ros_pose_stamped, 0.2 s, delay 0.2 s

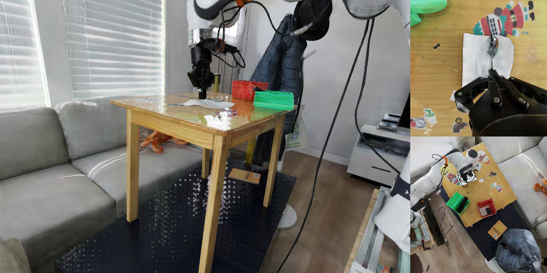R 636 128 37, -18 3 -98, -10 99 4, 7. Camera 79 701 146, 64 -70 -32, -72 -69 7
pose: {position: {x: 0.6357, y: 0.1275, z: 0.0365}, orientation: {x: 0.051, y: -0.995, z: -0.018, w: 0.088}}
gripper: {position: 0.0067}

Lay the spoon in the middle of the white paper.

pose: {position: {x: 0.6369, y: 0.1241, z: 0.0248}, orientation: {x: 0.054, y: -0.996, z: 0.002, w: 0.073}}
gripper: {position: 0.0318}
